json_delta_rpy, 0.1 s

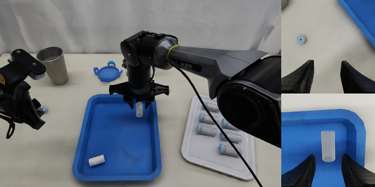R 397 -11 57, 12 0 -99, -2 -100 0, 35. L 299 240 152, 40 0 -92, -58 -78 -25, 36. Camera 19 -16 506, 68 0 -73, 1 -100 1

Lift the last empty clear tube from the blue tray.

{"right": {"position": {"x": 0.1, "y": 0.1, "z": -4.4}, "rotation": {"roll": -0.4, "pitch": 0.4, "yaw": 0.5}, "grip": 0.37}, "left": {"grip": 0.36}}
